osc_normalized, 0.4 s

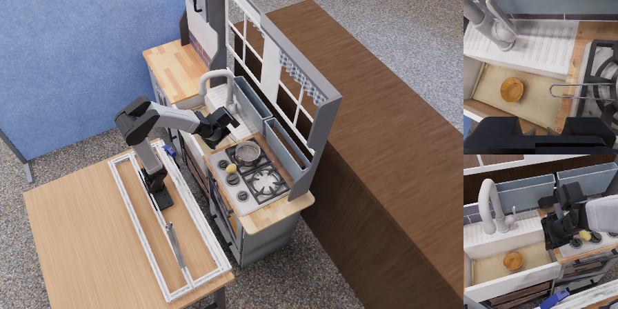R 275 70 17, 42 35 -84, 25 -93 -26, 18. Camera -66 -733 1209, 27 50 -83, 88 -47 0

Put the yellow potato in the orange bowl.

[-0.022, -0.312, 0.132, -0.087, 0.004, 0.073, 0.00]
